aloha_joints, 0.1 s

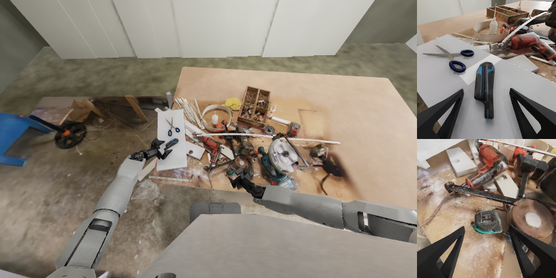R joints -18 -48 88 92 -47 8 -24, 346 -105 55, 64 46 -61, 59 -81 1, 84. L joints -2 34 -12 -65 13 -10 43, 530 350 100, 60 -62 -50, -73 -68 -3, 88. Torso joints -30. Base. Camera 163 58 949, 44 1 -90, 0 -100 -1
[-0.037, 0.599, -0.216, -1.136, 0.235, -0.176, 0.750, 0.97, -0.323, -0.837, 1.532, 1.605, -0.822, 0.141, -0.427, 0.94, -0.030, 0.000, 0.000, 0.000]

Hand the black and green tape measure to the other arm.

[-0.071, 0.628, -0.199, -1.226, 0.245, -0.138, 0.755, 0.98, -0.314, -0.825, 1.529, 1.594, -0.825, 0.150, -0.442, 0.95, -0.030, 0.000, 0.000, 0.000]
